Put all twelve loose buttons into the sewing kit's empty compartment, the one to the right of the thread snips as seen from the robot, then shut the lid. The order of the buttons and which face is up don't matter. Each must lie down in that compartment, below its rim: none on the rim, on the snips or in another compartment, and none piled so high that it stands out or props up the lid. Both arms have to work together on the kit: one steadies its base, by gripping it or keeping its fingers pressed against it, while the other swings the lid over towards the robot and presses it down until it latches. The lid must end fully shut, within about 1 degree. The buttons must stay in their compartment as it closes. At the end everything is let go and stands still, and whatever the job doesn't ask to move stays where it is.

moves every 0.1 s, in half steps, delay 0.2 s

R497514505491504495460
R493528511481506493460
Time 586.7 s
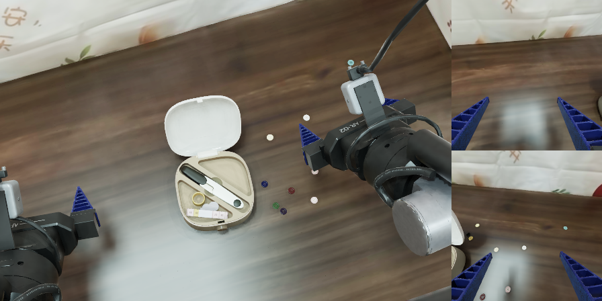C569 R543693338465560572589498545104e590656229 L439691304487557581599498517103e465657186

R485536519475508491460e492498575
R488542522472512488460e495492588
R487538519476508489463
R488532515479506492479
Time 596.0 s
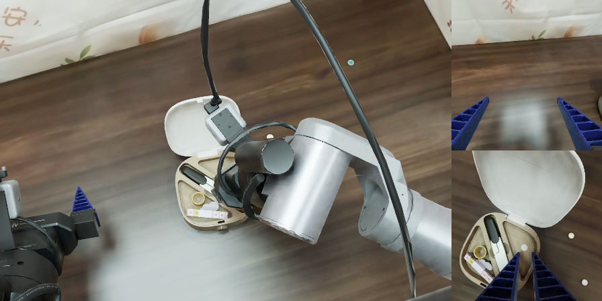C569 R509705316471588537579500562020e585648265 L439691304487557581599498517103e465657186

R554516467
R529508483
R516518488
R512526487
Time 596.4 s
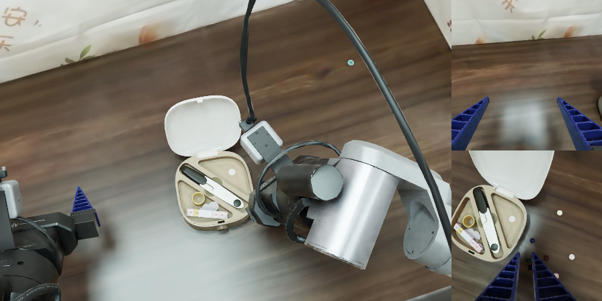C569 R520705310471588537578500562020e596648260 L439691304487557581599498517103e465657186

R517530482
R514524485
R511520489
R509516490
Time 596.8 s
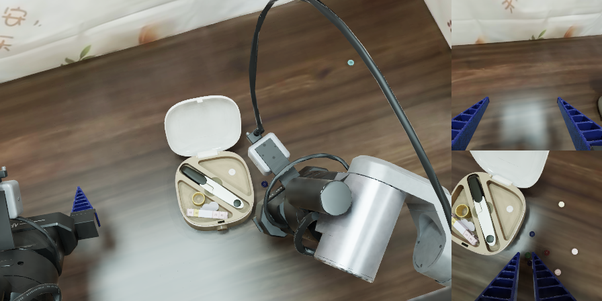C569 R522710308470588537578500562020e599649257 L439691304487557581599498517103e465657186

R510514492
R510514494
R508514494
R508514492
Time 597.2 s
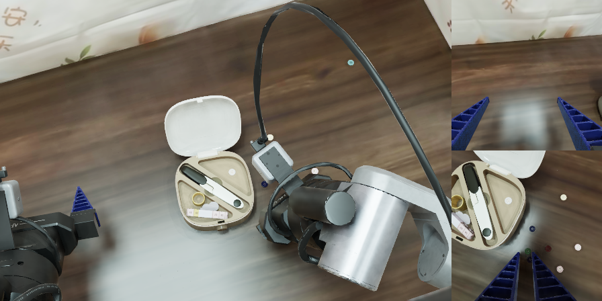C569 R523712306470588537578501562020e600649255 L439691304487557581599498517103e465657186

R508512494
R505508497
R504504499
hold
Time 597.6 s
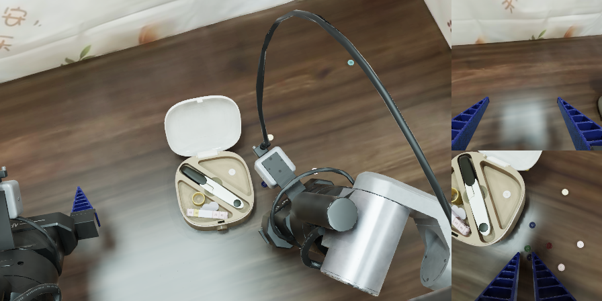C569 R524714305470588537578500562020e601649254 L439691304487557581599498517103e465657186

hold
R501512504
R498522508
R498520506
R499512502
R500504500501500498486
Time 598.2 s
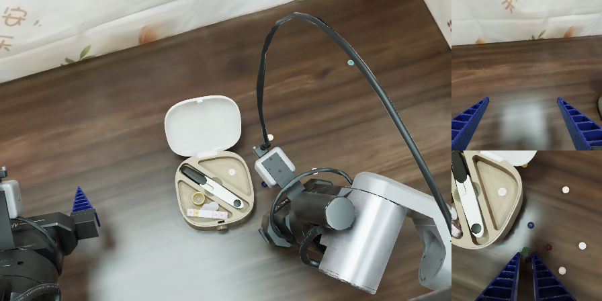C569 R524717306471588537579500562020e601649254 L439691304487557581599498517103e465657186

R501504498499500498486
R502504499498500499493
R504504499
R495480509
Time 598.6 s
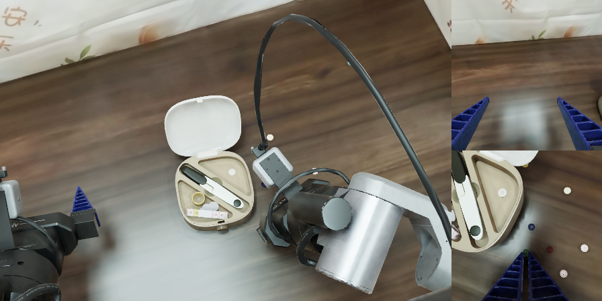C569 R524718306471588537579500562010e600649254 L439691304487557581599498517103e465657186

R489454520
R484460521502500501504
R492484508
R498498499502500501490
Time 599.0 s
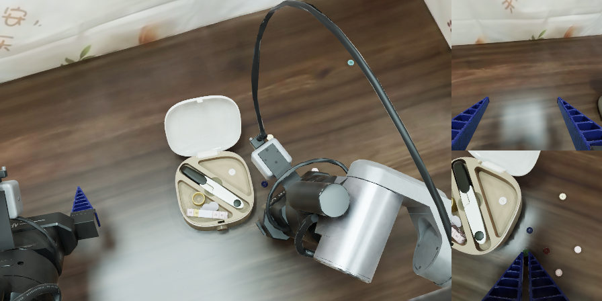C569 R523713308471589536579500562010e599649256 L439691304487557581599498517103e465657186

hold
R498500499499500502504
hold
hold
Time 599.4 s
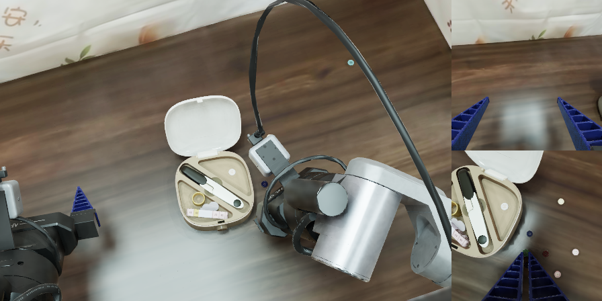C569 R522712309471588537579500562010e598649257 L439691304487557581599498517103e465657186

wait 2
R489476511
R478454521
R454452531
R442466532
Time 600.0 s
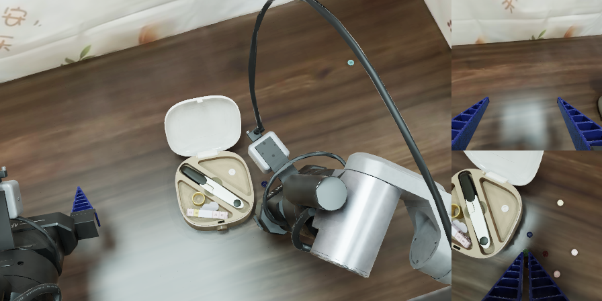C569 R521710310471589537579500561010e597648259 L439691304487557581599498517103e465657186

R448476525
R450498526
R445518529
R459524520
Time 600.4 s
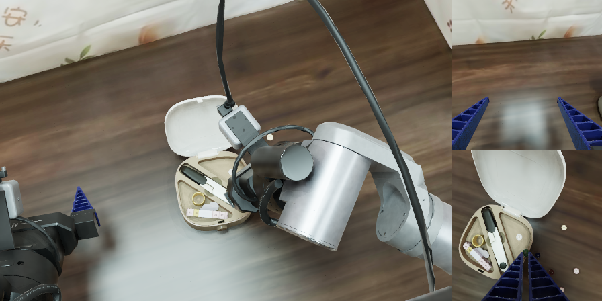C569 R511703316471588537579500561010e587647265 L439691304487557581599498517103e465657186

R478524513
R492516506501500498514
R496504501501498498512
R508484508500504500507
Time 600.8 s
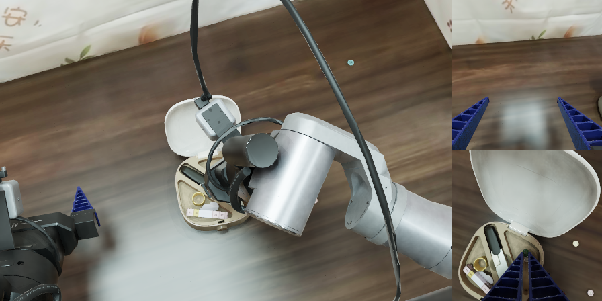C569 R504708320471588537579500561012e580647268 L439691304487557581599498517103e465657186

R521472516500508500500
R536476535500514500500e520486518
R546486543500518500500e523488516
R550508545500518500500
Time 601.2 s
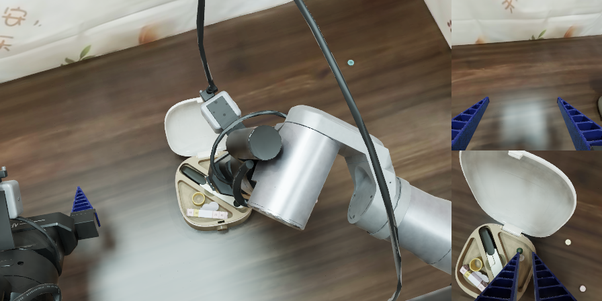C569 R507705322473588538582500558021e581646269 L439691304487557581599498517103e465657186

R541526532500516500500
R537532522500514500500
R521520514500508500500
R517518513498508499500
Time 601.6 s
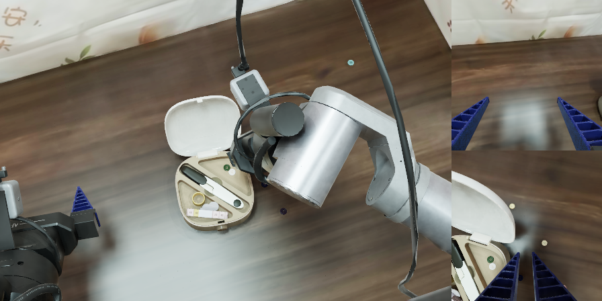C569 R516707330477588542588500548021e585645270 L439691304487557581599498517103e465657186

R515518512500506500500
R513516512500506500500
R512514507
R511510507500504500500
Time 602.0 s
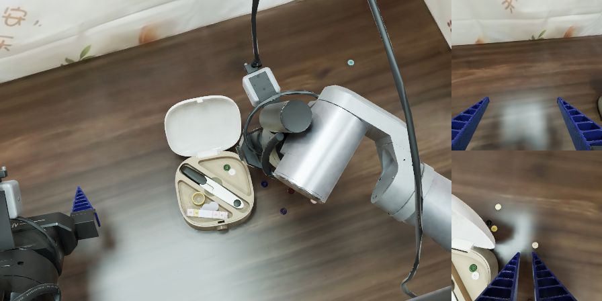C569 R520711333480588543590500543021e585646269 L439691304487557581599498517103e465657186

R509510505
R509510506500504500500
R511510507
R509510506500504500500
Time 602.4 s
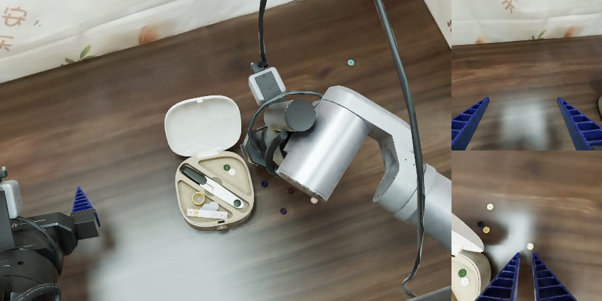C569 R522713334481588543591500541021e586646269 L439691304487557581599498517103e465657186

R505506503
hold
hold
hold
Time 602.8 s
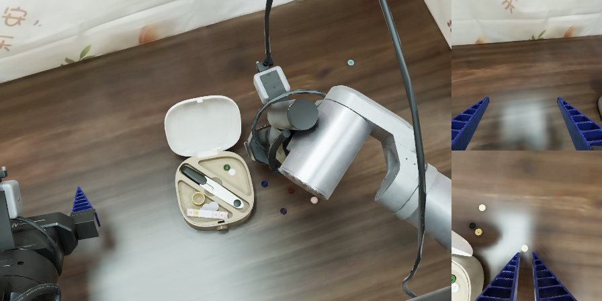C569 R523714335482588543592500539021e586646269 L439691304487557581599498517103e465657186

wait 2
R497512503
R497522505
R499518504
R498510501
R498504501500498500485
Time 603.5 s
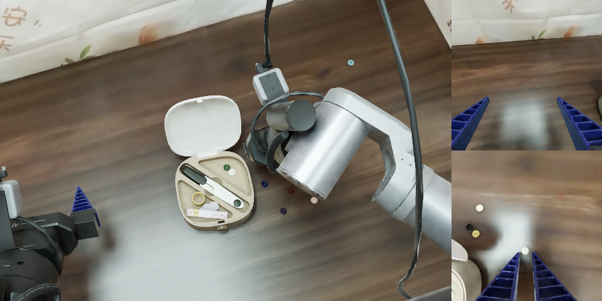C569 R523717336482588543592500539021e585646268 L439691304487557581599498517103e465657186

R499504498500498500485
R501504496498500499494
R501502496
R488482484498494499500
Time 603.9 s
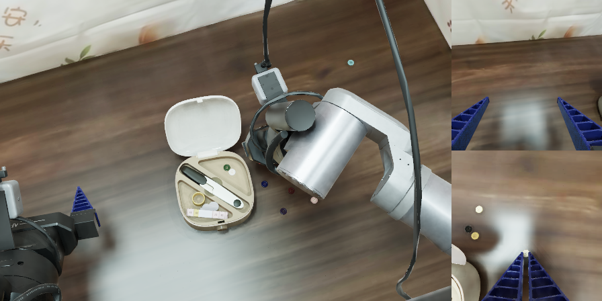C569 R522718336481588544592500539009e585646268 L439691304487557581599498517103e465657186

R474462472498486499500
R477468486502488501500
R492486500
hold
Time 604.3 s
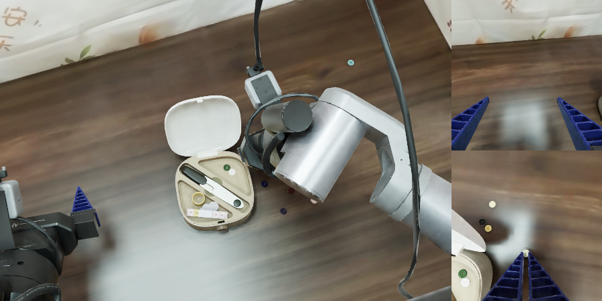C569 R519714333479589542590501544009e585646269 L439691304487557581599498517103e465657186

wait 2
R488482491500494500500
R474468481500488500500
R456456470500484500500
R450452464500480500500
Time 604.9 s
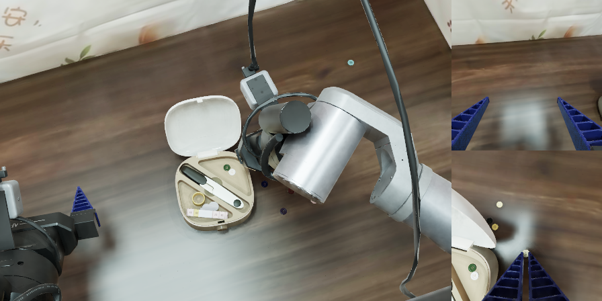C569 R518711331478588541588500547009e585645269 L439691304487557581599498517103e465657186

R450474464501480502500
R459498468502484501500
R471512476500488500500
R479510484500492500500
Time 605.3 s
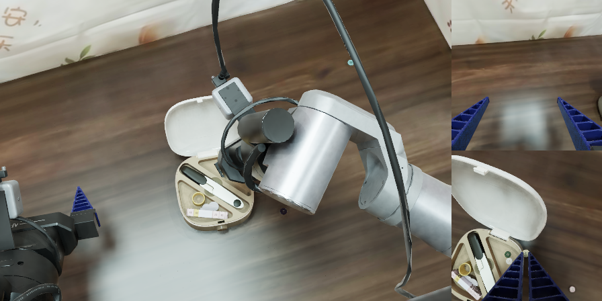C569 R509705325473588538582500558009e583645270 L439691304487557581599498517103e465657186

R491506494500498500512
R495502497500498500512
R516490496500502500508
R532480490500506500500
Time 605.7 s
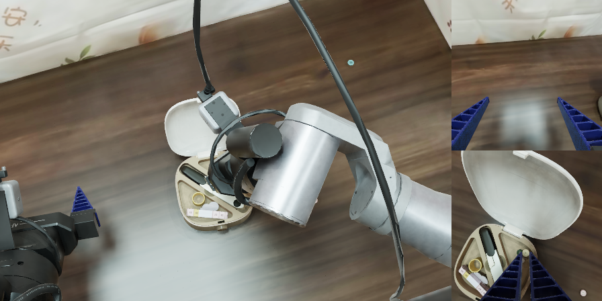C569 R506706322471588537579500562016e582646270 L439691304487557581599498517103e465657186

R550488482499510502500
R562496477499512502500
R548500482500510500500
R540514484500508500500
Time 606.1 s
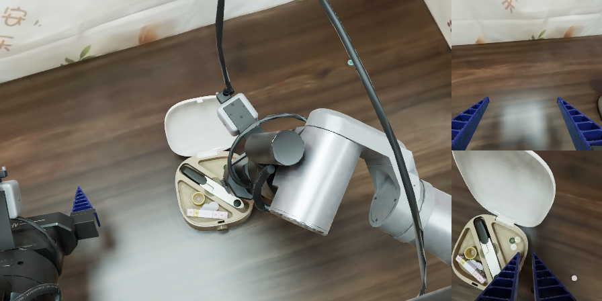C569 R513704319473588538582500558020e587646267 L439691304487557581599498517103e465657186

R542526482500508500500
R544530481500508500500
R525518486
R520518489498504499500
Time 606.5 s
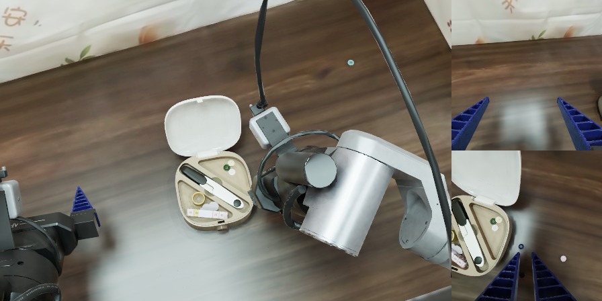C569 R523708316476588540585500552020e595648262 L439691304487557581599498517103e465657186

R519516493500506500500
R519516493
R513514491
R510510492500502500500
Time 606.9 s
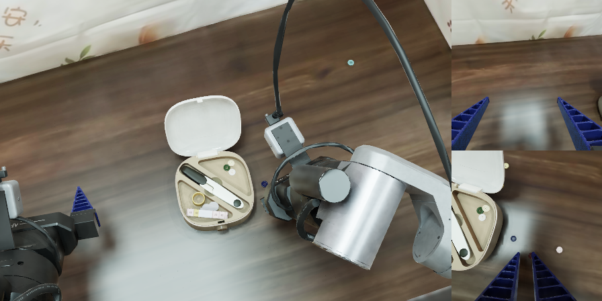C569 R527711314477588541587500549020e599648258 L439691304487557581599498517103e465657186

R510508494
R510508494500502500500
R509508496
R508510494499502502500
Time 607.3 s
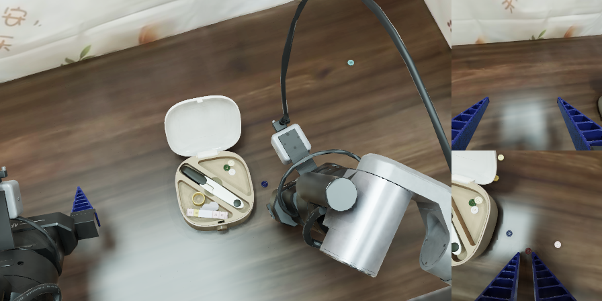C569 R530713312478588541588499548020e601648256 L439691304487557581599498517103e465657186

R507506498
R504502499
hold
hold
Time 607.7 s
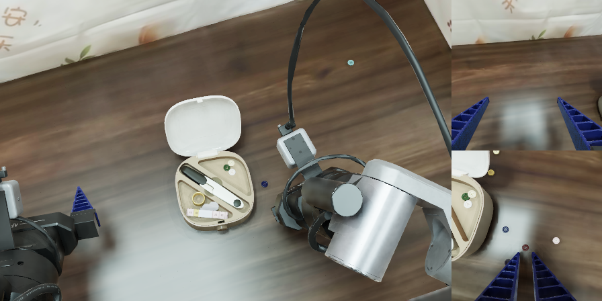C569 R531715312478588541588500548020e602648254 L439691304487557581599498517103e465657186

hold
R497510503
R494520507
R497520505
R498512501
R498506499501500498486
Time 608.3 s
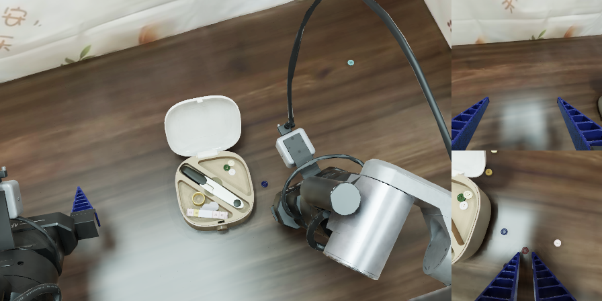C569 R531717312477588542588500547020e601649254 L439691304487557581599498517103e465657186

R499504498499500498486
R501504498498500499493
hold
R486482507
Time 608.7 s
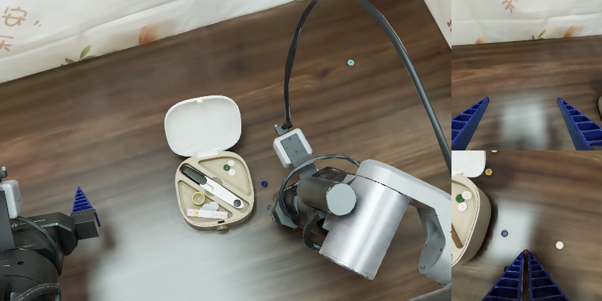C569 R530718313478588542588500547010e600649255 L439691304487557581599498517103e465657186

R468462512500496500500
R469468515502496501504
R490488506
R500498500500500500490
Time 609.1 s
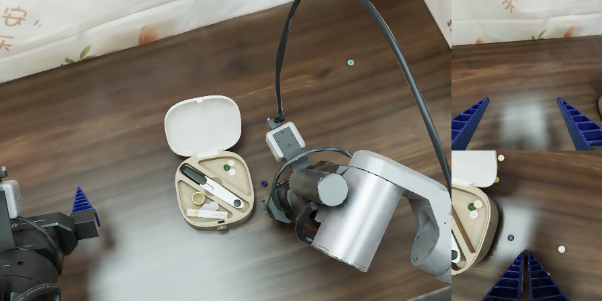C569 R527714314478588541588500548010e598649257 L439691304487557581599498517103e465657186

hold
R498500501500500500504
R481484507500498500500
R465466513499496502500
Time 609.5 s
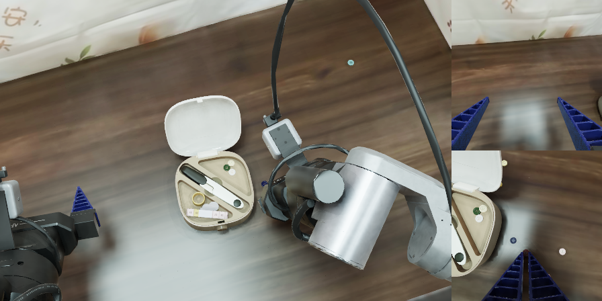C569 R526713314478588541588500548010e597649258 L439691304487557581599498517103e465657186

R445454520501494502500
R437450525502492501500
R437474520500492500500
R444498516500494500500
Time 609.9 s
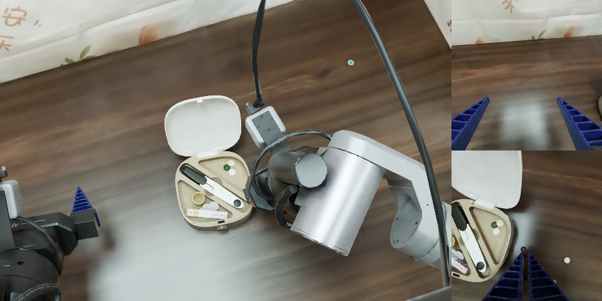C569 R519707317476588540586500551010e591648263 L439691304487557581599498517103e465657186

R462512509
R476512506
R489508503500498500514
R494500500500498500512
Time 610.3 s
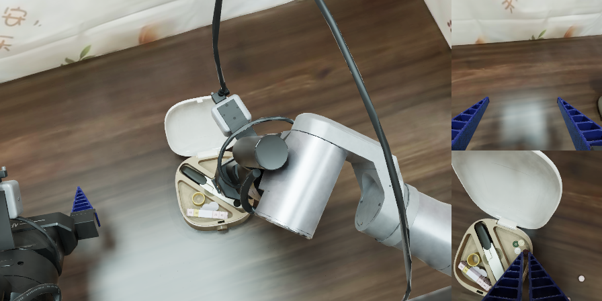C569 R509706320475588539584500554010e583647267 L439691304487557581599498517103e465657186

R521488485500500500507
R544476468
R552494460
R549512457
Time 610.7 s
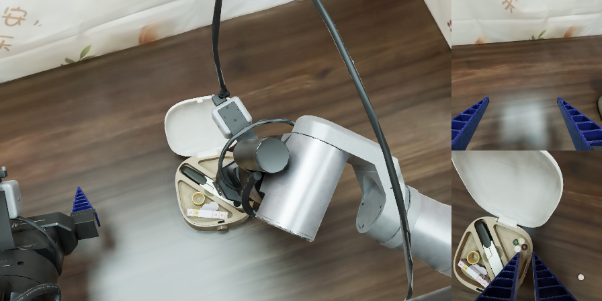C569 R511705318475588539584500554021e585647266 L439691304487557581599498517103e465657186

R549520457
R530512473
R520516480
R515522481
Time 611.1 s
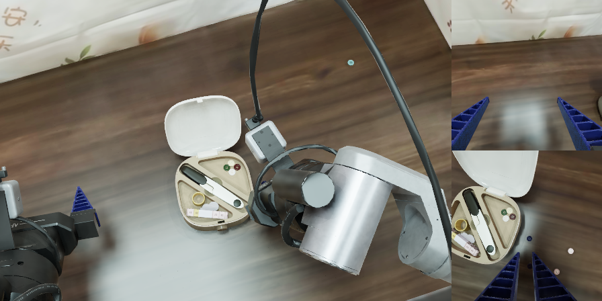C569 R521707310475589539584500554021e595648260 L439691304487557581599498517103e465657186

R516526477
R513518483
R512514487
R509512490
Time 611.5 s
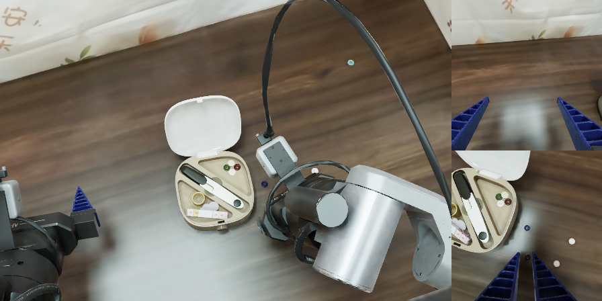C569 R525711306475588539584500554021e599649256 L439691304487557581599498517103e465657186

R506510491
R506508491
R506508491
R506510491
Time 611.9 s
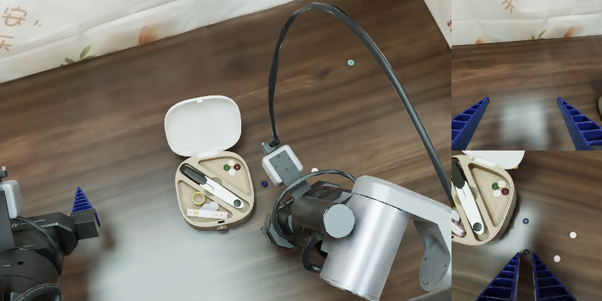C569 R527713304475588539584500554021e601649254 L439691304487557581599498517103e465657186

R504508493
R501504496
hold
hold
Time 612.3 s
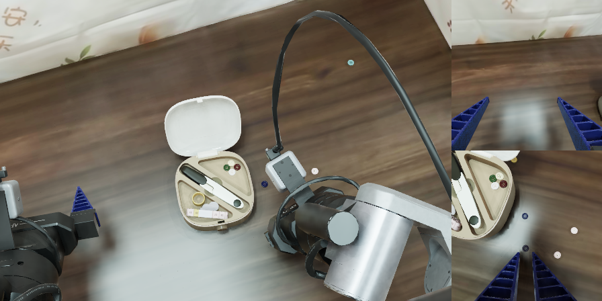C569 R528714303475588539584500554021e602649252 L439691304487557581599498517103e465657186

hold
R497510503
R494520507
R497518503
R498512501
R499506502502498501485
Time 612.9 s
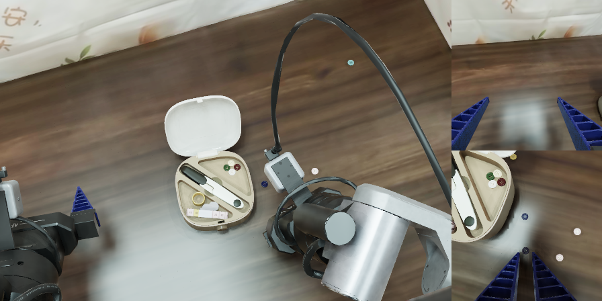C569 R527717304475588539584500554021e602649252 L439691304487557581599498517103e465657186

R500504500500498500485
R503504497500500500494
R501502496
R492480508498498499500
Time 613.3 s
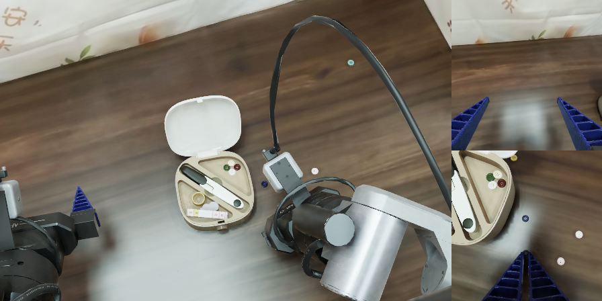C569 R527718304474588540584500555010e602649252 L439691304487557581599498517103e465657186

R480460521
R481464526
R489486510
hold
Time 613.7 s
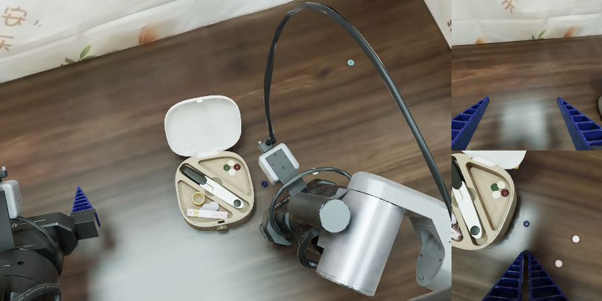C569 R525714306474588539583500555010e600649255 L439691304487557581599498517103e465657186

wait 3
R483476516500496500500
R467452530500494500500
R452452541504494501500
R445468537
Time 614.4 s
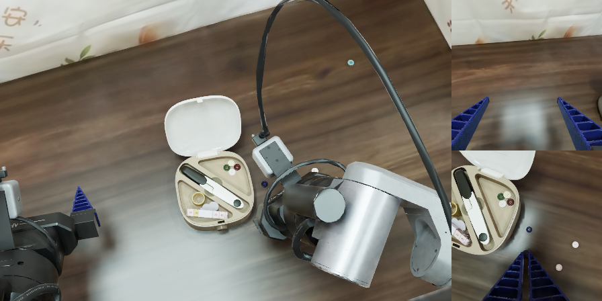C569 R522710308473589538582501557010e597648258 L439691304487557581599498517103e465657186

R441476534500496500500
R465484522
R465500524500498500500
R449512528500496500500
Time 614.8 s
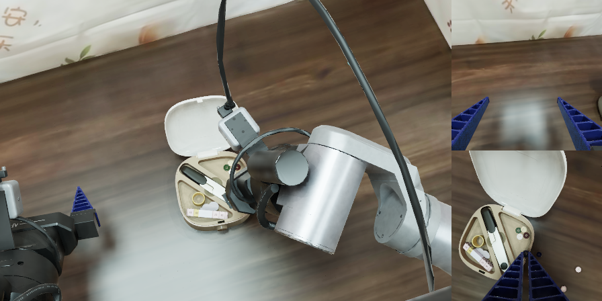C569 R511703315471588538580500560010e587647266 L439691304487557581599498517103e465657186

R454508523
R475512516
R477516515501498498500
R485510508500498500512
